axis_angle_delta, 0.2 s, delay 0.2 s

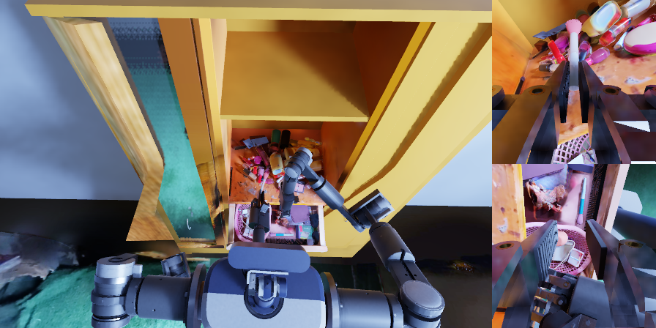R 423 -91 82, 1 -1 -100, -99 -17 -1, 29. L 518 4 58, 96 -1 -27, -13 -90 -42, 9. Camera -128 37 1254, 56 3 -83, 7 -100 1

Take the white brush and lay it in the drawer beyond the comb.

right rotation: -0.09 0.19 -0.98 0.1; gripper: 3.0
left position: -1.2 -2.5 -0.8; rotation: 0.65 -0.28 -0.71 30.0; gripper: 0.1
